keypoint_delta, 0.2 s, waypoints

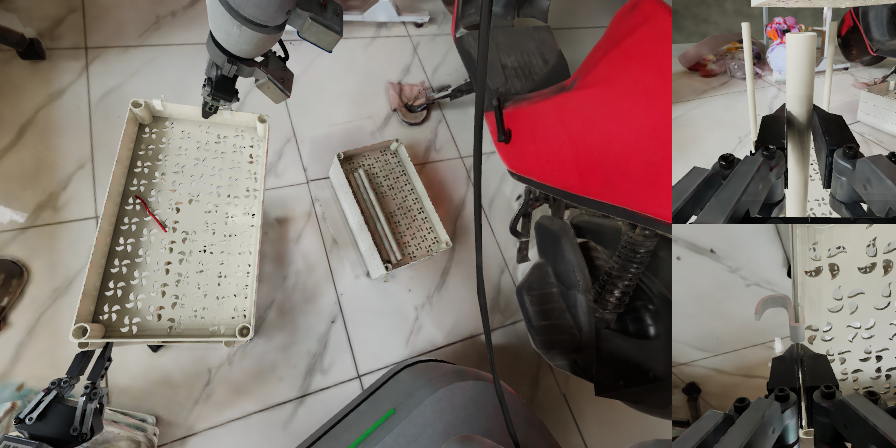R -116 415 308, -39 92 0, 0 0 -100, 3. L -225 508 -11, 26 0 97, 97 -1 -26, 14. Camera 772, 18 93 33, 98 -19 0

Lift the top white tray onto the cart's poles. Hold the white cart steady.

R484507488499500496500500505 L501500500485501505513501497
